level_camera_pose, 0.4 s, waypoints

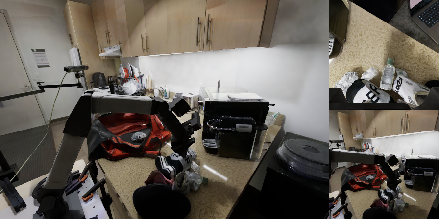R 70 381 483, 57 82 -3, -20 10 -97, 47. Camera 689, -1 35 94, 100 4 0
R517595371557582497480510403047

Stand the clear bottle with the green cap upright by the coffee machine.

R525607367555583489464512408047
